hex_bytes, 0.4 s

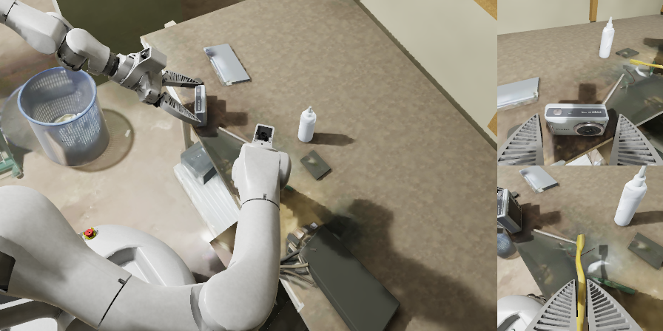R 30 1071 673, 2 86 51, 98 8 -18, 14. L -130 1077 895, 78 63 5, 6 1 -100, 118. Camera 1127, 1 84 54, 100 -1 0

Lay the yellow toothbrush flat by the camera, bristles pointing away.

8D97DA9076877EDB62F1080E7F97FC7F754D7FA000
